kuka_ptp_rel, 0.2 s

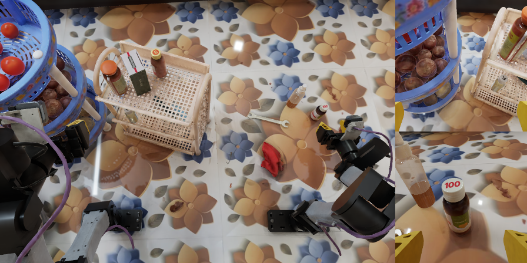R joints -42 86 20 36 -46 -18, 317 -439 90, 93 13 -35, 11 -99 -8, 67. L joints 8 54 102 -82 1 -1, 179 333 424, 83 10 -56, 13 -99 2, 93. Camera -26 23 987, 33 0 -94, 0 -100 0

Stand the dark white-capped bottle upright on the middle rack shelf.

R: PTP_REL {A1 -0.10, A2 0.13, A3 0.21, A4 -0.10, A5 -0.25, A6 -0.07}
R: GRIP(67.1)
L: GRIP(93.0)
